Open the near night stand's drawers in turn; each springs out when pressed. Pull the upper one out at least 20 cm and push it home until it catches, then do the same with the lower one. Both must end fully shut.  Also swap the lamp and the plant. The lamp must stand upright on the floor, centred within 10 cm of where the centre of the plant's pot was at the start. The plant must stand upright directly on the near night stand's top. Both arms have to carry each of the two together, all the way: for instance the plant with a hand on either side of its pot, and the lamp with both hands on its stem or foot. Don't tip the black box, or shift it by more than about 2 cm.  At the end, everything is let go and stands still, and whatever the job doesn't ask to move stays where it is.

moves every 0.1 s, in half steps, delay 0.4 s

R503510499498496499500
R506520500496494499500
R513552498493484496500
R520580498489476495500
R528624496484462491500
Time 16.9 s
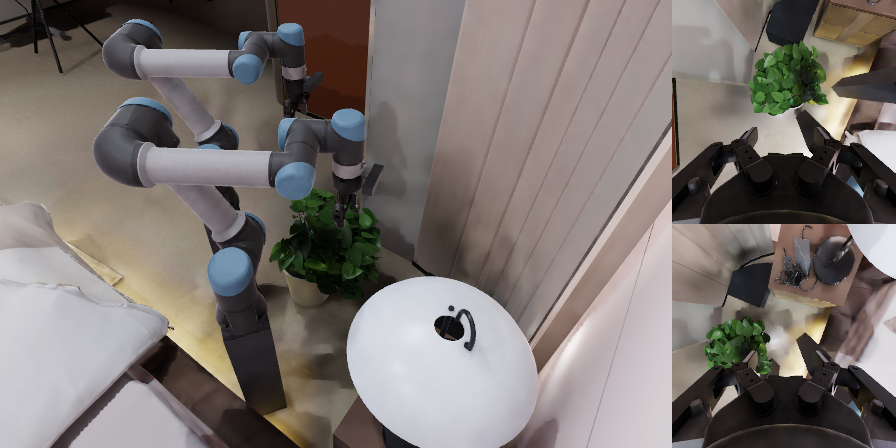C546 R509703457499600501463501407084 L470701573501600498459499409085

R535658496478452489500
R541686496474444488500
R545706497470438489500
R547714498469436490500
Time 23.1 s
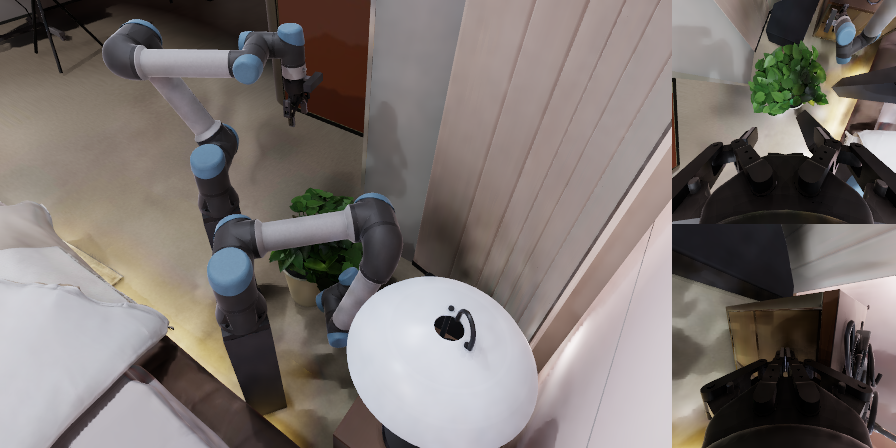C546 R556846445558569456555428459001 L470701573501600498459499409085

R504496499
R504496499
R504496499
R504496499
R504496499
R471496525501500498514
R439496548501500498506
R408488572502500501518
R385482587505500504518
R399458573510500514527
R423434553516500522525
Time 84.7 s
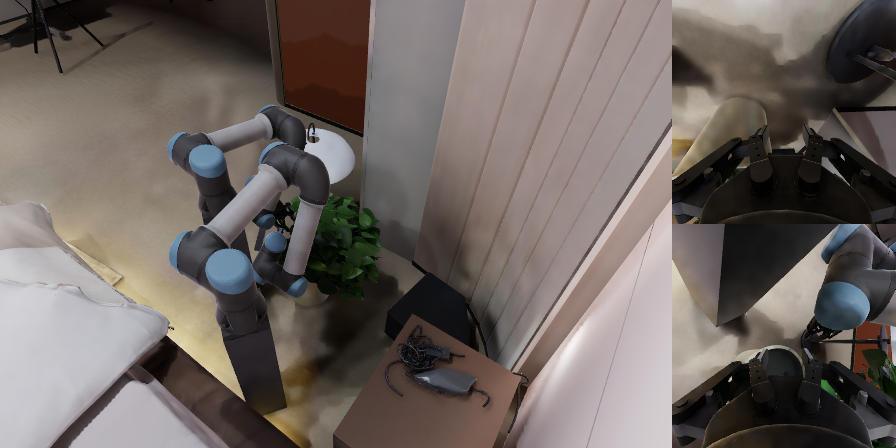C546 R439841551488577562522441578053 L451871610553583484545488588053

R585566409498490506500 L504464432431438552500
R596544413505494506500 L504466432433438554500
R603518419511500505500 L507466437437440554500
R604500423515504505500 L508468440441442553500
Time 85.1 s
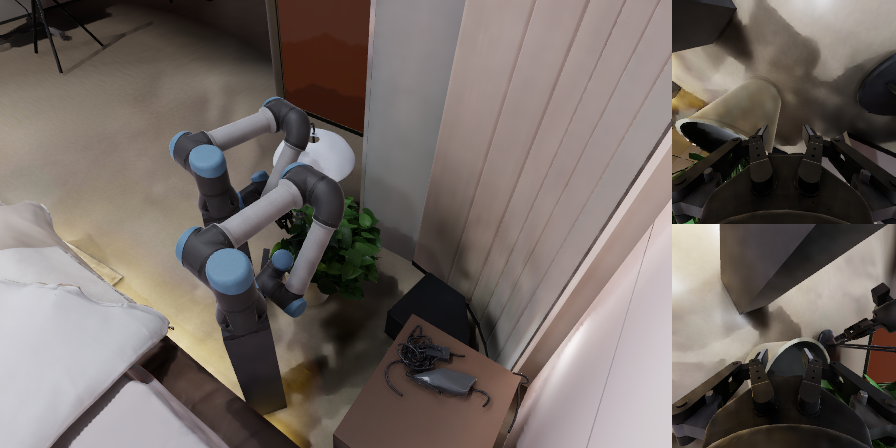C546 R444857538484581556512445583053 L451867602543585470521523595053

R594486435516506503500 L508472448450450545500
R582480444516508501500 L507476456458458541500
R561480458515506500500 L506480468470468530500
R544484468510506501500 L505484476478478523500
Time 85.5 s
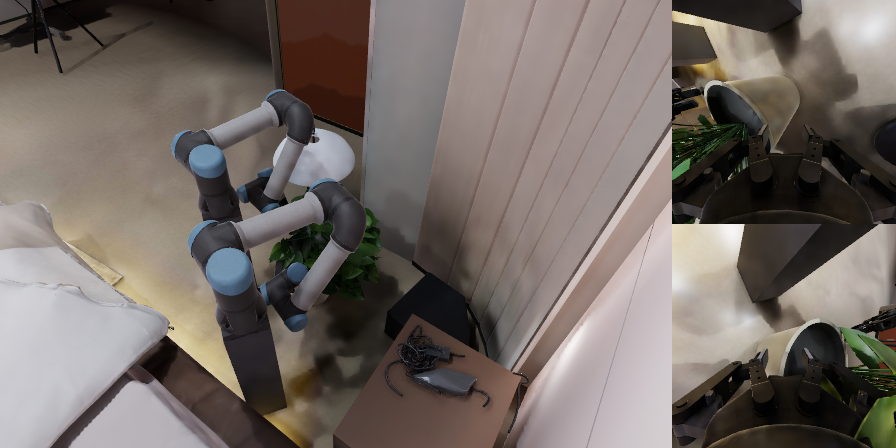C546 R456863528482581556510445583053 L451864594534583456489550586053

R525488481508504502500 L503488484485486514500
R512494487 L501492490491492508500
R504496493 L500494494494496505500
L499496496
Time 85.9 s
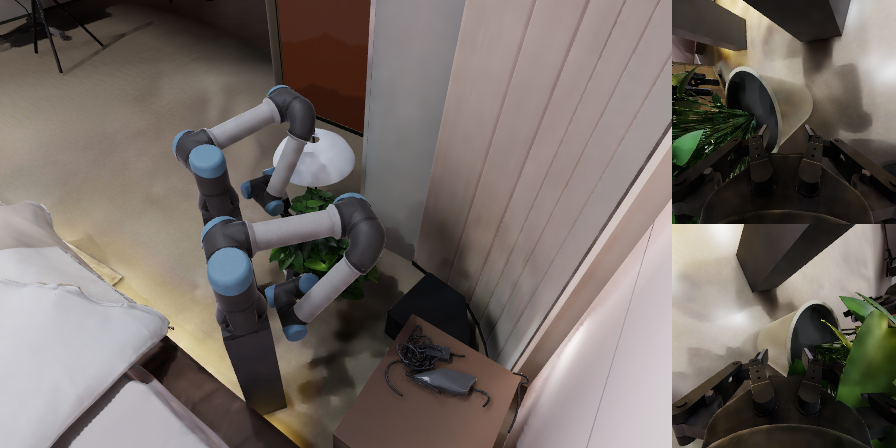C546 R467861521483577562512439579053 L452861589529580447465560572053

hold
hold
hold
hold
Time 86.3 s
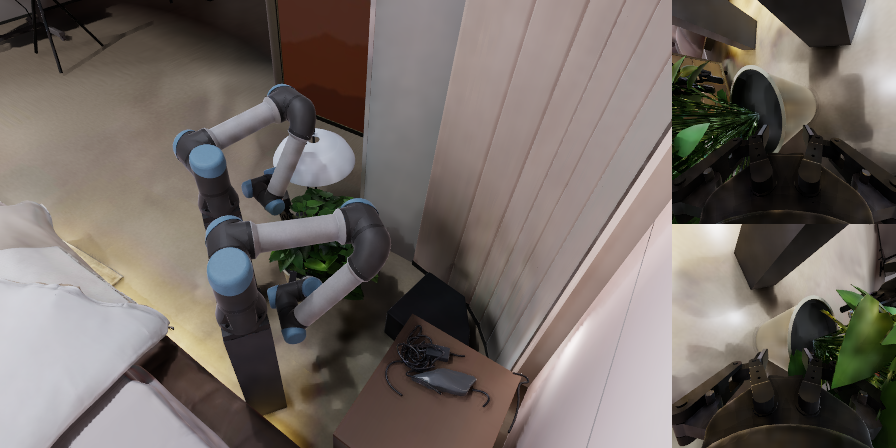C546 R469860519484575564513438577053 L453860587528579445459562567053

hold
hold
R495508509 L503510497
R493516517 L505520491
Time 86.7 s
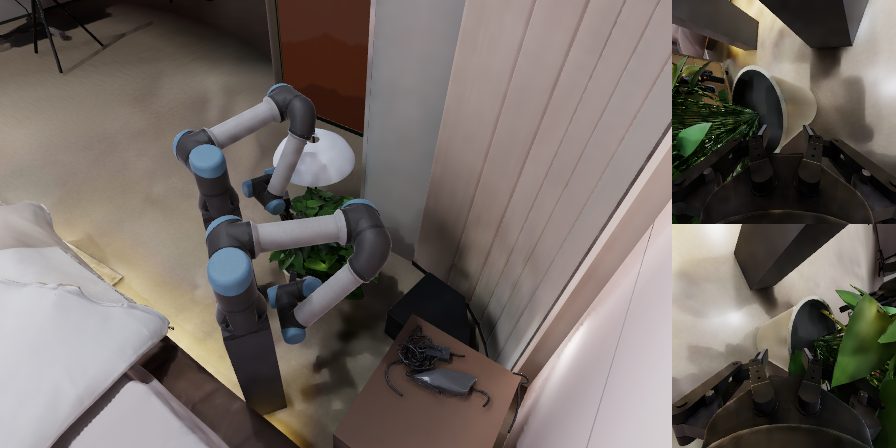C546 R469860519483575564514437577053 L453860587527578444458562567053

R485534533 L510540480
R479548546 L514558469
R479556552 L518564464
R479558552 L518566462
R483552547 L515558465
R487548540 L514552469
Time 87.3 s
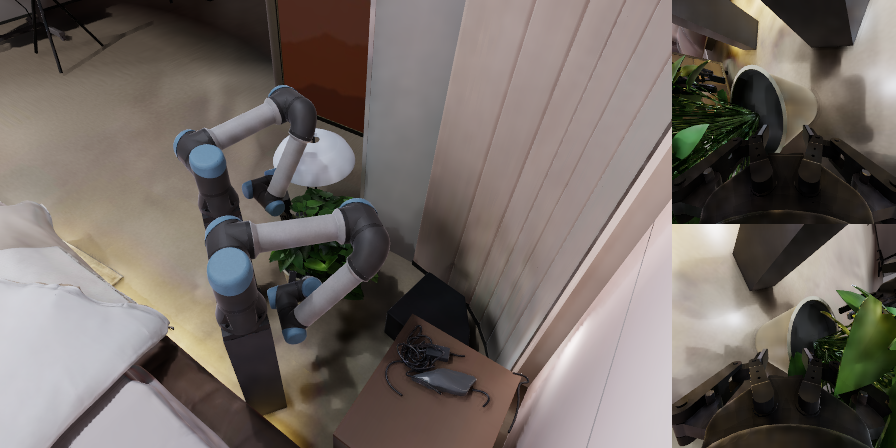C546 R468861520483575564514437577053 L453861586527578444458562567053

R491534529 L509538478
R494524519 L505526485
R496514511499500497490 L502516492500500500491
R498508506499500497490 L499510496500500500491
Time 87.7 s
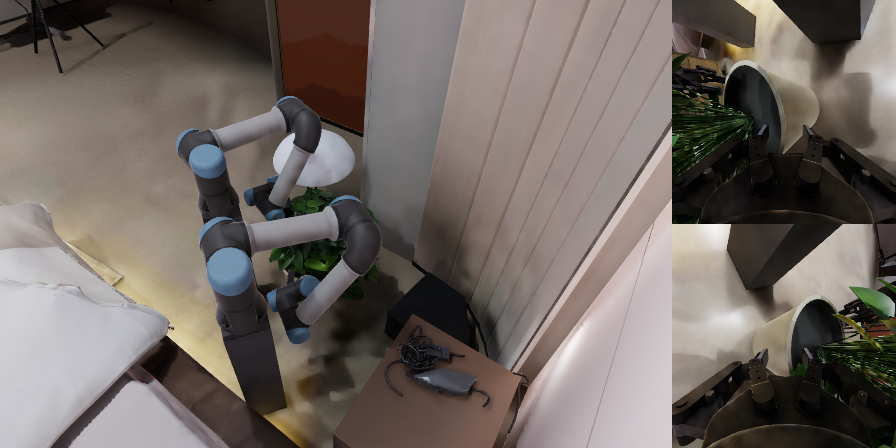C546 R466868526483575564514438577053 L455868582527578444458562567053

R499504504499500497490 L499508497500500500491
R499504502 L499506497
L498506499
hold
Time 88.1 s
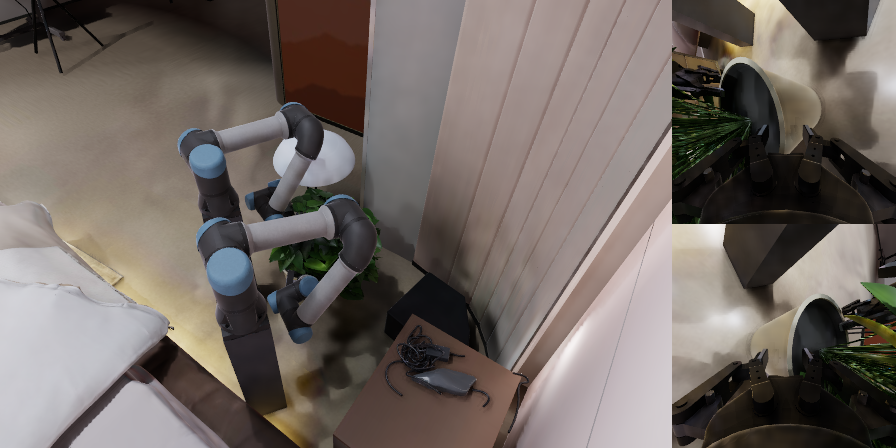C546 R465871529483575564514438577053 L456871580527578444458562567053

hold
hold
hold
hold
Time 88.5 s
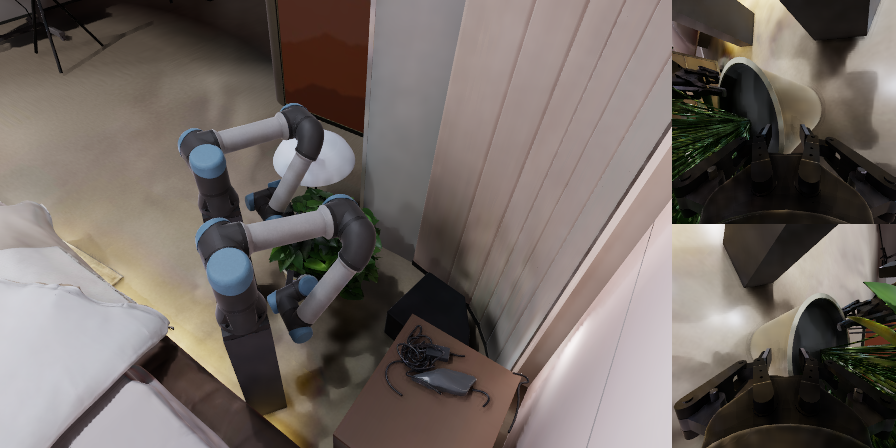C546 R465871529484575564514438577043 L456872579527578444458562567044

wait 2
R500498500500500500460 L500498500500500500460
R500498500500500500460 L500498500500500500460
R500498500500500500460 L500498500500500500460
hold
R500500500500500500467 L500498500500500500467
